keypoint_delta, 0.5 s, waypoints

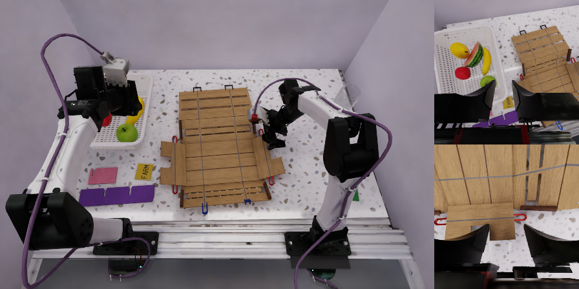R 189 797 490, -53 85 -1, -4 -1 100, 86. L -271 624 507, 19 60 78, 98 -6 -20, 41. Camera 850, 0 87 50, 100 0 0

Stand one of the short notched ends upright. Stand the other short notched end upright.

R515470496516503487513512496 L500500500496500501505499499
